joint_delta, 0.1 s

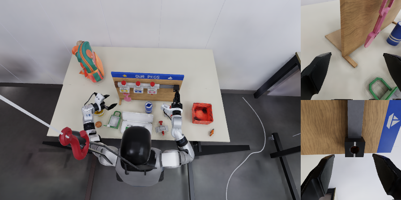R joints -22 -36 11 -32 -65 33 29, 372 -186 214, 100 0 4, -4 0 100, 59. L joints -39 48 10 31 -19 21 -68, 376 220 105, 63 -70 -35, -72 -69 9, 81. Camera -107 -45 1069, 46 1 -89, 4 -100 1

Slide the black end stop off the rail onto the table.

R498501502497496500500501
